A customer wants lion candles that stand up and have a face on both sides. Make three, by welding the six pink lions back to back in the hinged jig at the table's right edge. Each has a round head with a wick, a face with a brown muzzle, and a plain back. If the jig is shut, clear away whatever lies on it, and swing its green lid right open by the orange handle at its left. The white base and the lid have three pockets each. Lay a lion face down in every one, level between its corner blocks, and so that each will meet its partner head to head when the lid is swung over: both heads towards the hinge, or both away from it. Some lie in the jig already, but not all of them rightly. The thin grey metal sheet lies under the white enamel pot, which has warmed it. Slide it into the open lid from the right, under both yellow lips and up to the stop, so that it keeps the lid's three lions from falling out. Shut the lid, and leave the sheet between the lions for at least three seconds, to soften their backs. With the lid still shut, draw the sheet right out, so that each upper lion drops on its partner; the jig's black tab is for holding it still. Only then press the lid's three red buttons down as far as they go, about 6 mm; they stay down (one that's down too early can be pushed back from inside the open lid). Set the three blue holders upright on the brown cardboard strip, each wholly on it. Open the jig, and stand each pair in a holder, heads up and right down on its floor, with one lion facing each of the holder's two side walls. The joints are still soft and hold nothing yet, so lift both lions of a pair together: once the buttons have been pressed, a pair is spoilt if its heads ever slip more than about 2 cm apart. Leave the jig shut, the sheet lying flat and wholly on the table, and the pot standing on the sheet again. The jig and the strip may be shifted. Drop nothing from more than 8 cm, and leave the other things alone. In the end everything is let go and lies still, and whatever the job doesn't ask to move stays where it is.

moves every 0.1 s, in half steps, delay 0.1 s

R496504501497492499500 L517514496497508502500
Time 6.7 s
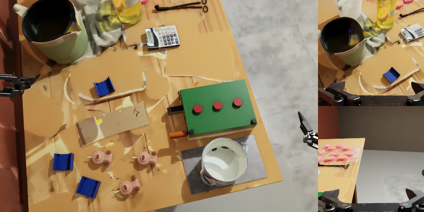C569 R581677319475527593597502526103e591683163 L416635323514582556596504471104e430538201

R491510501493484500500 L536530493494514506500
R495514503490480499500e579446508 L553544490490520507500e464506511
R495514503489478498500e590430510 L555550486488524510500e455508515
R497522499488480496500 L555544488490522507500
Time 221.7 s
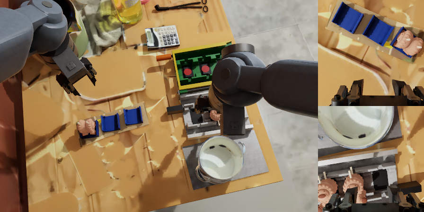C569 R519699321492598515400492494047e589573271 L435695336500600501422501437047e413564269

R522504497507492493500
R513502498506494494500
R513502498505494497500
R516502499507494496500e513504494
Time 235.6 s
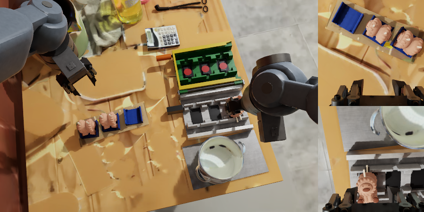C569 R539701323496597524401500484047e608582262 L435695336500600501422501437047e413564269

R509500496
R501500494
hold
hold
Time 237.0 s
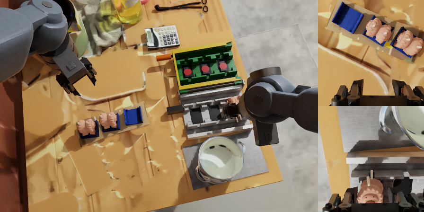C569 R539715327496597526401501483047e606589269 L435695336500600501422501437047e413564269

R501508502
R499502503500498500460
R498502501500498500460
R500502500497500499464
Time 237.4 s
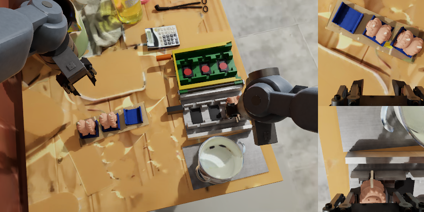C569 R539716327496597525401501483036e605590270 L435695336500600501422501437047e413564269

R500502500497500499465
R500502500500500500465
R500502500500500500465
hold
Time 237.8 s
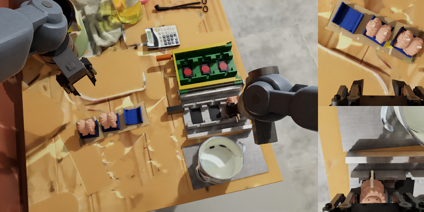C569 R539716327496597525402501483036e605589269 L435695336500600501422501437047e413564269

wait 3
R500484500
R500466500
R499434503
R497412502
R482422505498504504490
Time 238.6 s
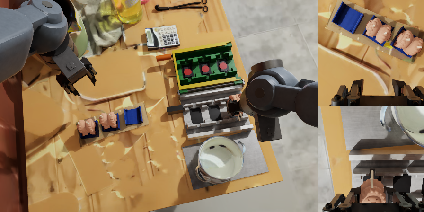C569 R539706327497597523401501483036e605585267 L435695336500600501422501437047e413564269

R469442504491510508490
R461466506484518513490
R459478510482522516490
R458490508479524516490
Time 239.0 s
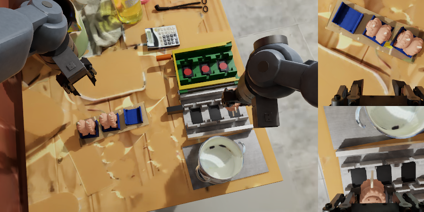C569 R532698326489599512401490496036e603581267 L435695336500600501422501437047e413564269

R454494506477524515490
R451494506478522517490
R452494507478524517490
R453496504478524517490
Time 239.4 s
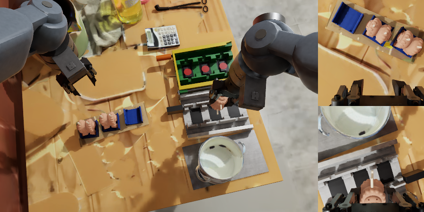C569 R522698325478597497404478517036e598583272 L435695336500600501422501437047e413564269

R451496506478524517490
R453496504477524515490
R453496504477522515490
R451494506478522517490e497538521
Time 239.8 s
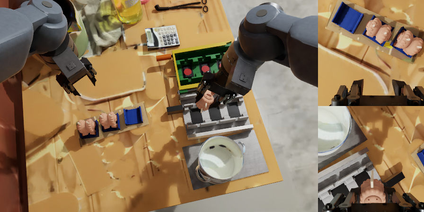C569 R513697325466593486411472536036e595586276 L435695336500600501422501437047e413564269

R453496504478524517490e503542519
R451496501478526517490
R452496503478524517490
R451496501476522518490
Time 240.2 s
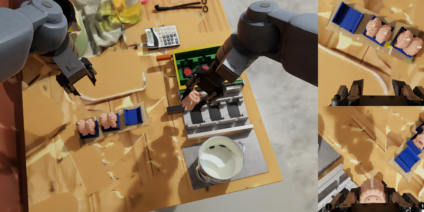C569 R501696325449583478424470558036e594594281 L435695336500600501422501437047e413564269

R451496501475524516490
R451496501477524515490
R450496499478522517490e507544510
R450496499476522518490e508546509
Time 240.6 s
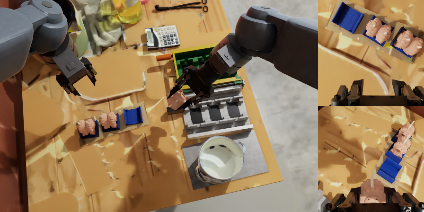C569 R490695325436572474440473575036e593600283 L435695336500600501422501437047e413564269

R451496498476524518490
R452496500476524518490
R451494498476524518490
R452496500476524518490
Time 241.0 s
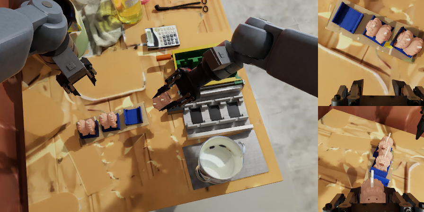C569 R480695325422558475458482589036e594609285 L435695336500600501422501437047e413564269

R451494498476524518490
R455500496476524518490
R458500494476522518490
R457512492480516518490
